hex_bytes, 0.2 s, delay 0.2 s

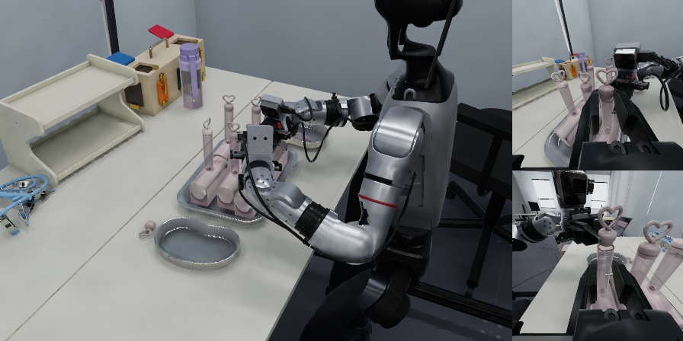R -2 599 903, -47 0 -88, -88 -1 47, 20. L -5 563 887, -10 -2 99, 99 9 10, 20. Camera 735, 0 58 81, 100 0 0

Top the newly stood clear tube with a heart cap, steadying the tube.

800800800800800800E647DD816800800800800E6D
